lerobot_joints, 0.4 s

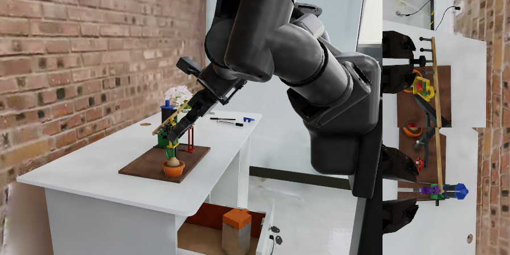R joints 13 -125 -39 -152 -164 -4 -62, 393 -145 210, 70 3 -71, 3 -100 -1, 31. L joints 36 119 50 -148 153 -1 71, 405 163 157, 64 2 -77, 1 -100 -2, 11. Camera 55 958 423, 34 -90 -27, -94 -35 0
{"right_j1.pos": 13.3, "right_j2.pos": -125.4, "right_j3.pos": -39.4, "right_j4.pos": -152.0, "right_j5.pos": -163.9, "right_j6.pos": -4.0, "right_j7.pos": -61.7, "right_grip.pos": 38, "left_j1.pos": 36.2, "left_j2.pos": 119.2, "left_j3.pos": 50.0, "left_j4.pos": -148.2, "left_j5.pos": 153.2, "left_j6.pos": -0.5, "left_j7.pos": 70.6, "left_grip.pos": 13}

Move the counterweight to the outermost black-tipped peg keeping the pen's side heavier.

{"right_j1.pos": 13.3, "right_j2.pos": -125.4, "right_j3.pos": -39.4, "right_j4.pos": -152.0, "right_j5.pos": -163.9, "right_j6.pos": -4.0, "right_j7.pos": -61.7, "right_grip.pos": 38, "left_j1.pos": 34.8, "left_j2.pos": 120.7, "left_j3.pos": 48.3, "left_j4.pos": -146.7, "left_j5.pos": 153.6, "left_j6.pos": -0.5, "left_j7.pos": 68.8, "left_grip.pos": 0}
